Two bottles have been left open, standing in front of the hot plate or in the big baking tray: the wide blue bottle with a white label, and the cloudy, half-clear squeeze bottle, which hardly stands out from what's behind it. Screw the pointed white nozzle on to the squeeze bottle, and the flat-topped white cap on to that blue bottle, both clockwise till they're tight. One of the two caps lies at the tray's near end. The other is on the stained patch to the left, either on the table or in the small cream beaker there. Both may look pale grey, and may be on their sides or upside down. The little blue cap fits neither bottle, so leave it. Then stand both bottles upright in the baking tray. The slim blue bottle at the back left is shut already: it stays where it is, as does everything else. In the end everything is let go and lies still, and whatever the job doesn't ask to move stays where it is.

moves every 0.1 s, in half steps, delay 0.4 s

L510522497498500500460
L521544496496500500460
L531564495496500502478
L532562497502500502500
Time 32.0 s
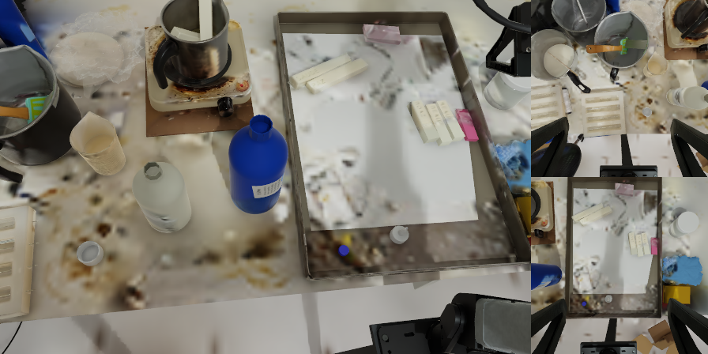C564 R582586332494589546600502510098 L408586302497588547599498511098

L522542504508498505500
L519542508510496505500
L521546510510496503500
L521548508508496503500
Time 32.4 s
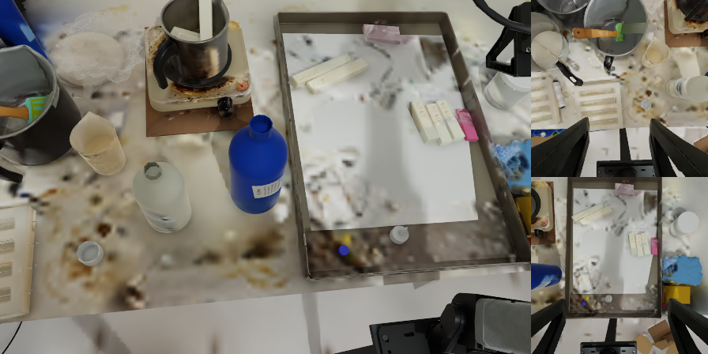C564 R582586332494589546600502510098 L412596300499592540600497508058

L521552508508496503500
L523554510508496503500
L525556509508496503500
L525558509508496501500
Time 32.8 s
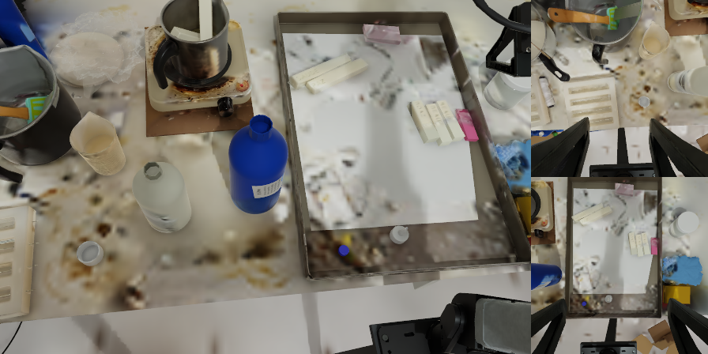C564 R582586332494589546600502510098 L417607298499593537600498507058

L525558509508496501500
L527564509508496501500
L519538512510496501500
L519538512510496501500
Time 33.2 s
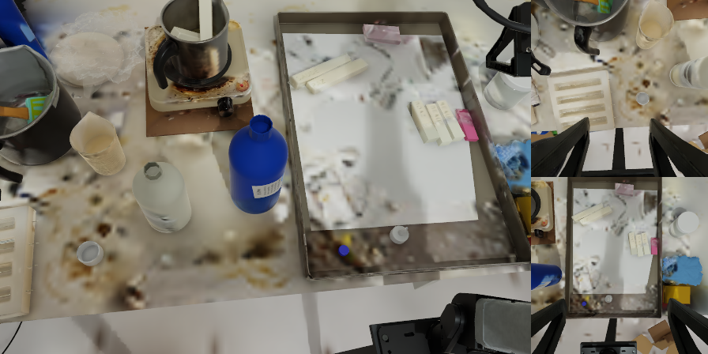C564 R582586332494589546600502510098 L422619296499594534600499505058

L521544512512496501500
L530562505508498501500
L521546506508496499500
L521542512510494499500
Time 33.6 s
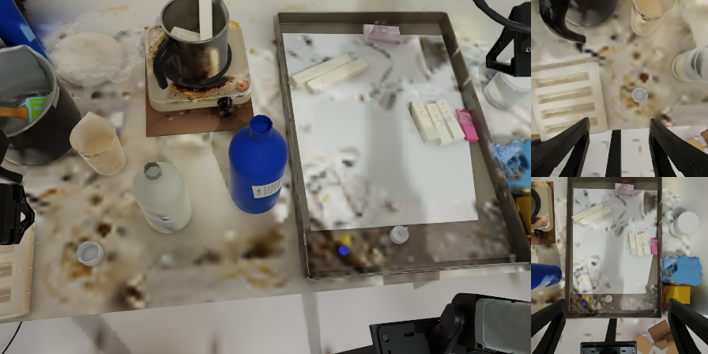C564 R582586332494589546600502510098 L427630295499595532600500504058

L523550512510494499500
L528564505506498501500
L521552506504496500500
L519540514508496499500
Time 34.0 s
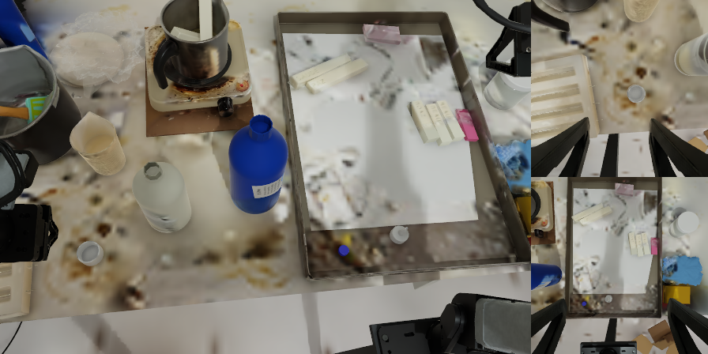C564 R582586332494589546600502510098 L431640293499595531600500503058

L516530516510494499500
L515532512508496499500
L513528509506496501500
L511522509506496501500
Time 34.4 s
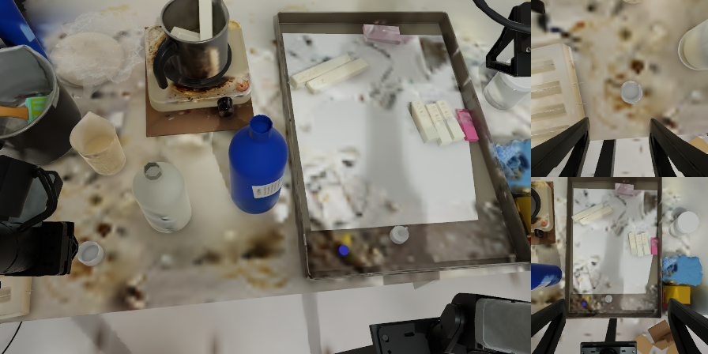C564 R582586332494589546600502510098 L435650291499595530600501502058

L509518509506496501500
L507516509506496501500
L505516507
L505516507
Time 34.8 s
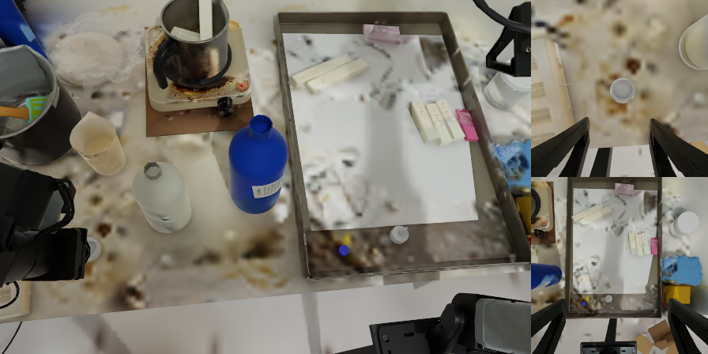C564 R582586332494589546600502510098 L437656291499595530600500502058

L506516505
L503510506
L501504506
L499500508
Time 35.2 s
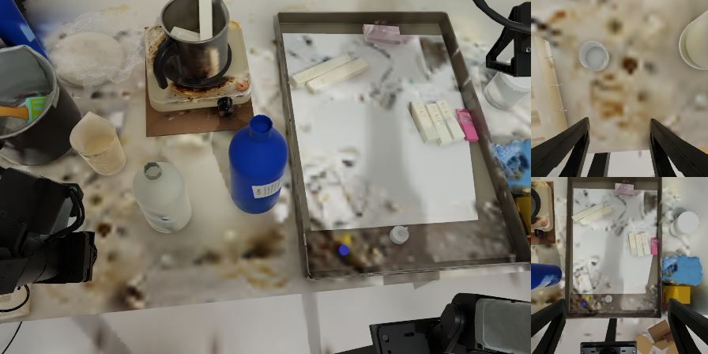C564 R582586332494589546600502510098 L439659290499595531600500502058

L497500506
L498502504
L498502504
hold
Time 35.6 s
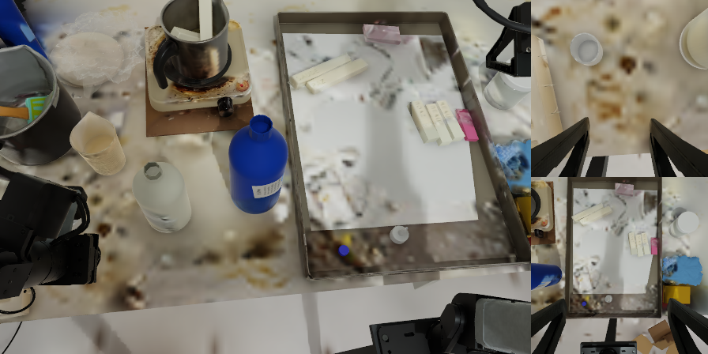C564 R582586332494589546600502510098 L439660291499595532600500502058

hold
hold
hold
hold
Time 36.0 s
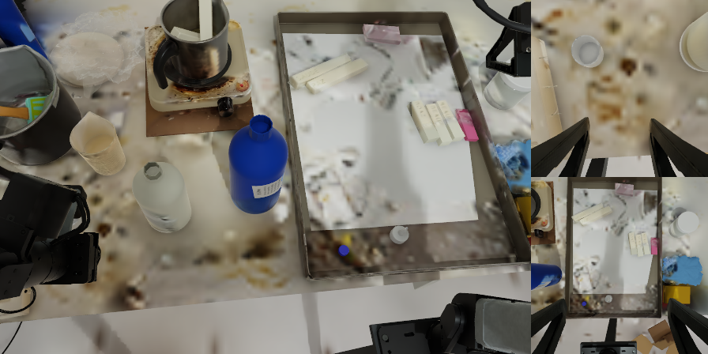C564 R582586332494589546600502510098 L439660291499595533600500503058

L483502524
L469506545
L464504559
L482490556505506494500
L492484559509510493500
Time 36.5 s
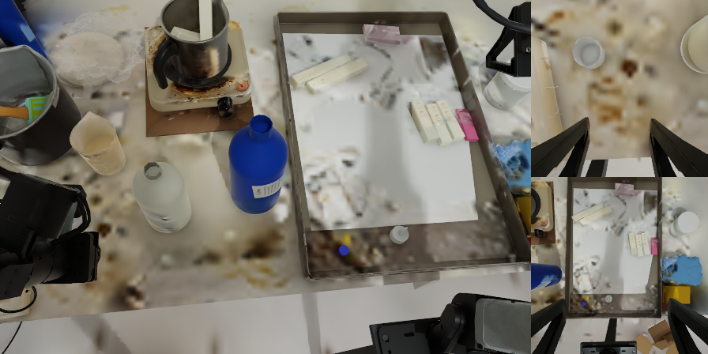C564 R582586332494589546600502510098 L439660291498594533600501504058

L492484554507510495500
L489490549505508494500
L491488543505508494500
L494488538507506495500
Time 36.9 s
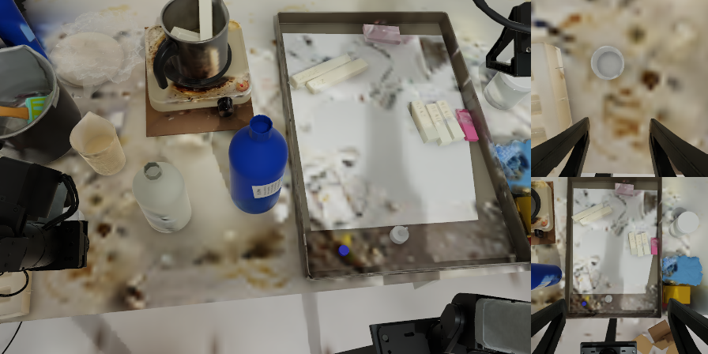C564 R582586332494589546600502510098 L433663296495595530600503507058

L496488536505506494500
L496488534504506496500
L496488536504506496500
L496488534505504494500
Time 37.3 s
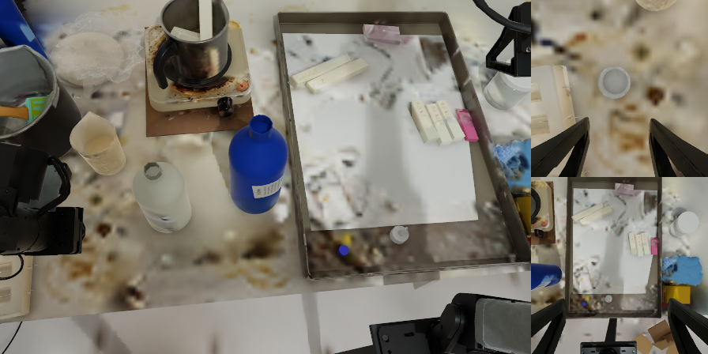C564 R582586332494589546600502510098 L430663301496595530600503506058

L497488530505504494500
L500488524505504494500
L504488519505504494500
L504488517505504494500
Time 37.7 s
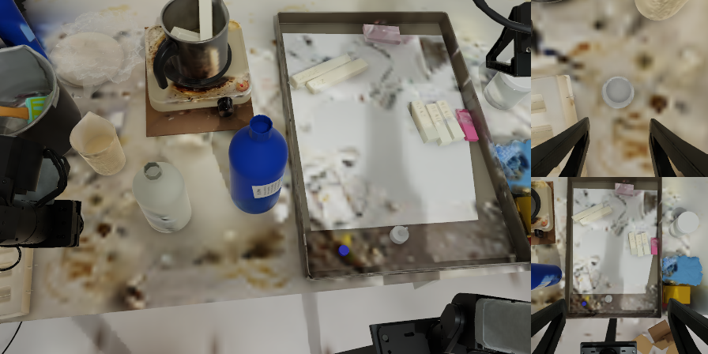C564 R582586332494589546600502510098 L429664304496595530600503505058

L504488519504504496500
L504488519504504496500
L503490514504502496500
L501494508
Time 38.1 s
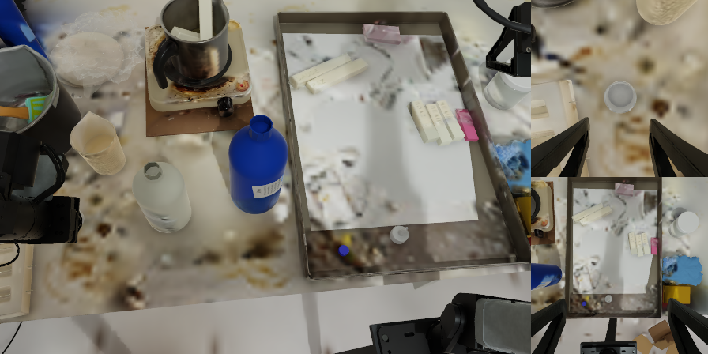C564 R582586332494589546600502510098 L428664305496595530600502504058

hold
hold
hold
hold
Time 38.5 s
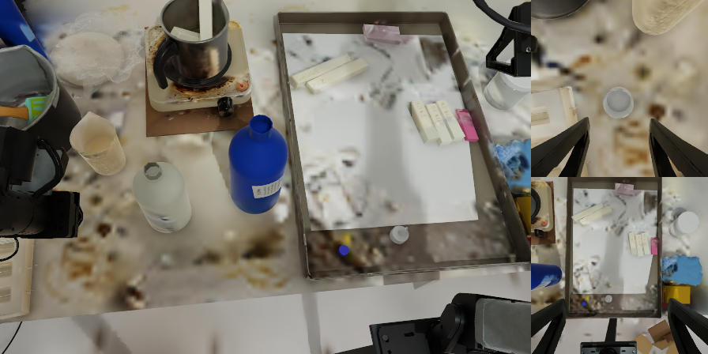C564 R582586332494589546600502510098 L428662307498595532600501503058

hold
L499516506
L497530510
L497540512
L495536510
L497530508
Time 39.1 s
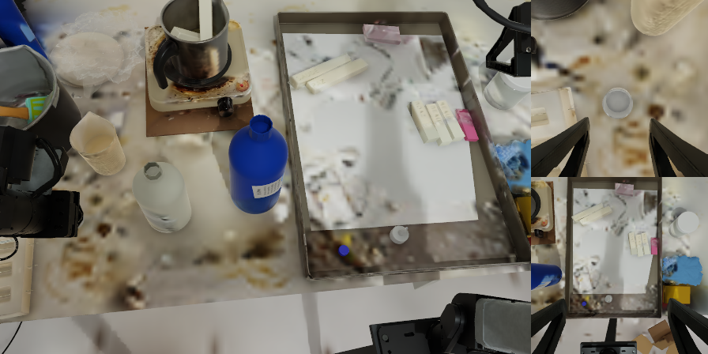C564 R582586332494589546600502510098 L429662307499595532600500503058

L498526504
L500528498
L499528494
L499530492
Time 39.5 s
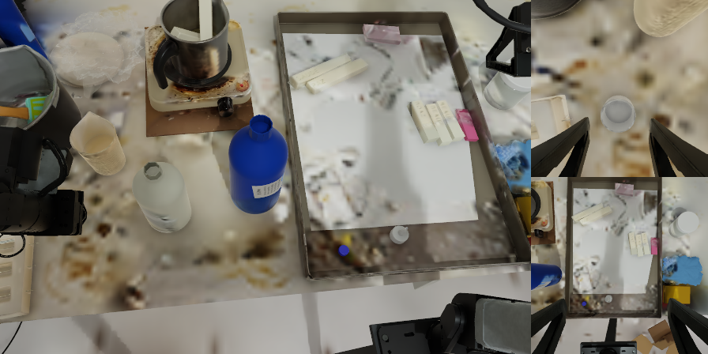C564 R582586332494589546600502510098 L428667310499595532600500503058

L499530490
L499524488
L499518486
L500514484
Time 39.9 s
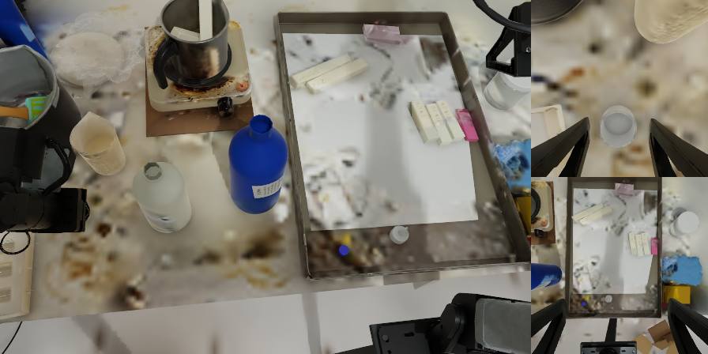C564 R582586332494589546600502510098 L428669312499594534600500503058

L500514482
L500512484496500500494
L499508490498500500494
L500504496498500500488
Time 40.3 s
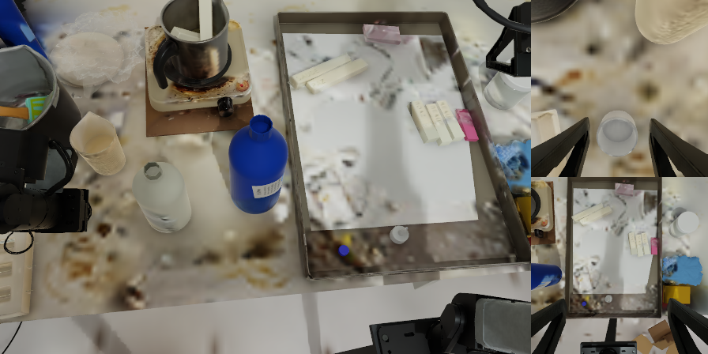C564 R582586332494589546600502510098 L428671312499594534600500503058

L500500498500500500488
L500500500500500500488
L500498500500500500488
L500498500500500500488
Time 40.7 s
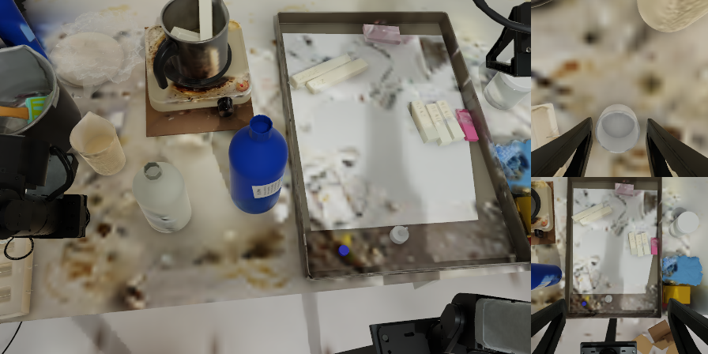C564 R582586332494589546600502510098 L428673310499595533600500503050

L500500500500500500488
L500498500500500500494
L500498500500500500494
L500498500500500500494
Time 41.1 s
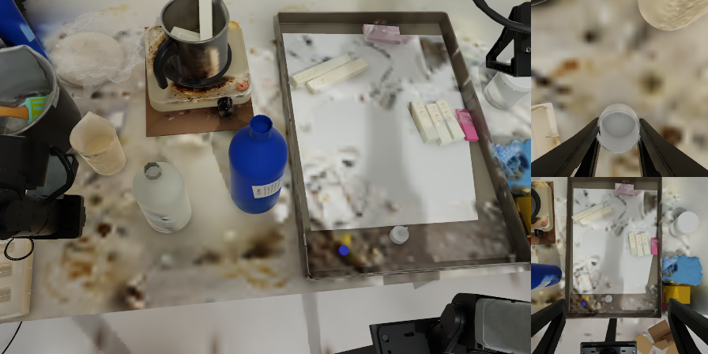C564 R582586332494589546600502510098 L428673310499595532600500503037

L500500500500500500504
hold
hold
R480500502504486504460 L500476500
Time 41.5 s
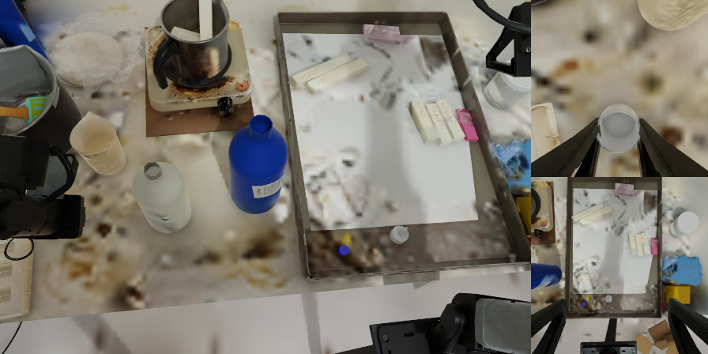C564 R582586332494589546600502510098 L428673310499595532600500503037

R460500502507470511460 L500452500
R443500502510458515474 L515428510513498493500
R433496503516450518494 L532410525526494485500
R445492502517460514500 L532432523524494484500
R439488504519458514500 L540442520524492478500
R433486503518454516500 L548448519527492475500
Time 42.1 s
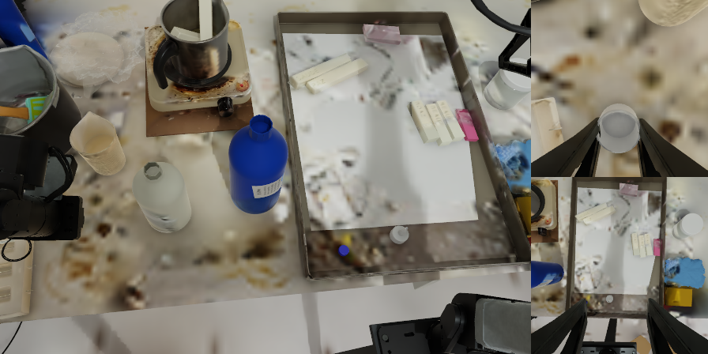C564 R580587332490588546599503515058 L428670309499595532600500503037

R425488502520446518500 L558436524534490467500
R423490502520444518500 L563424533542490462500
R422488500522442520500 L564418539544490460500
R420486498524442521500 L564418539543492458500
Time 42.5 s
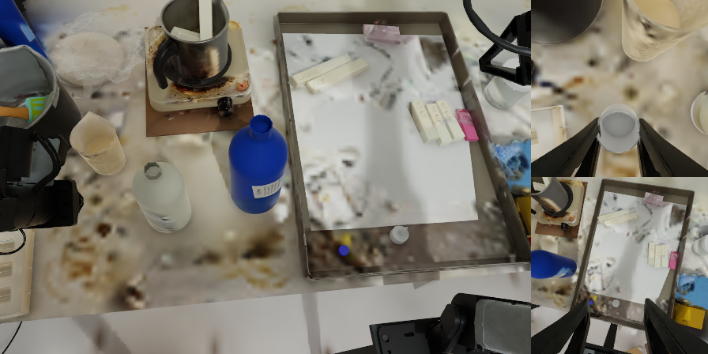C564 R574587332476585547594508533054 L432660313504590544600492506037

R420486498524442521500 L566414539543494456500
R420488496524442521500 L567410537543494452500
R420488496524442523500 L567406533541496450500
R422492496522442524500 L567400533541498450500
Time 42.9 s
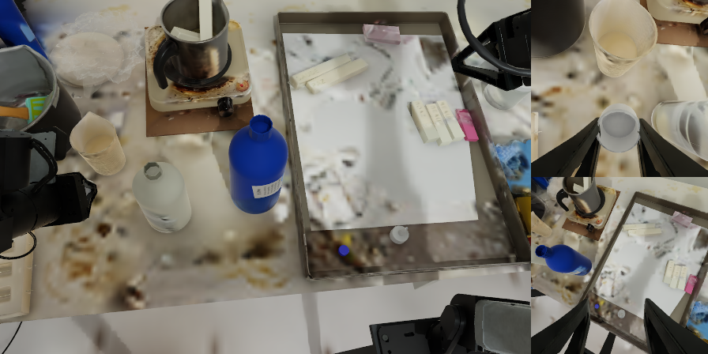C564 R563587333457579544581512557054 L441650316517578560596474507037

R422494496522442524500 L567394531542500448500
R422496498522442524500 L567392529542502448500
R422496496521442526500 L568390525540504446500
R424494494521444526500 L566386521540506446500
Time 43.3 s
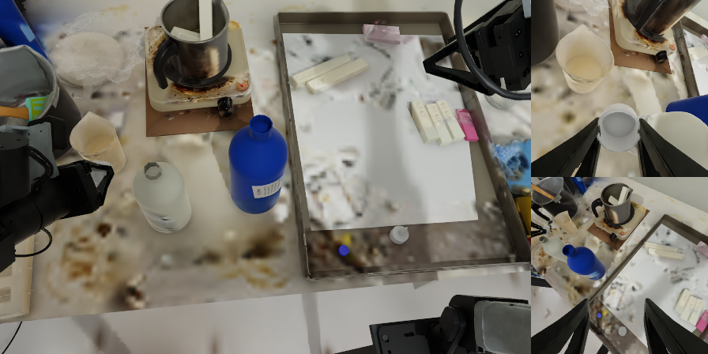C564 R553586332441571538563511577054 L449641319530563572589454503037

R424496492521444528500 L567384517540508446500
R425496488521446528500 L567384513538510446500
R423496488521446528500 L567384509536512445500
R425496486521446530500 L568388505534514445500
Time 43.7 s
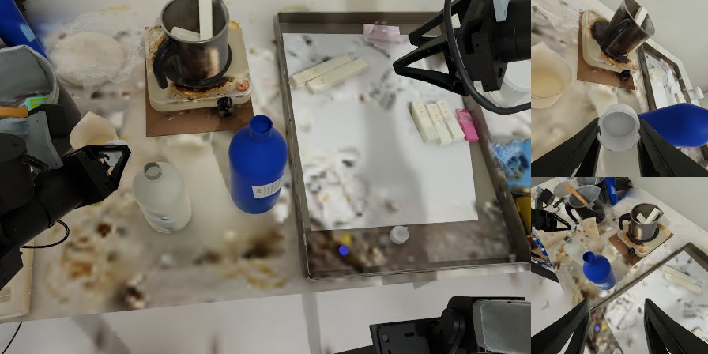C564 R545586332428563528543509590054 L457632322541546579578437496037

R425496486521448532500 L566390499534516443500
R427494486521448532500 L565388495534518443500
R425494482523450535500 L564384489534518443500
R425492482523450535500 L562382482532520443500
